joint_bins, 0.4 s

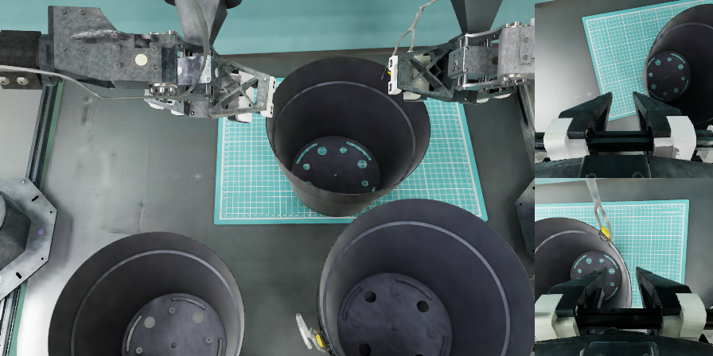R joints -11 -19 33 -29 65 89, 146 -195 203, 47 13 -87, 3 -99 -13, 38. L joints 5 -1 11 25 67 -83, 114 75 217, 40 -21 -89, -20 -97 13, 27. Camera -275 16 767, 45 1 -89, -1 -100 -2

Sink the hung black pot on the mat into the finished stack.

116 112 143 147 106 86 174 128 126 128 128 129 128 128
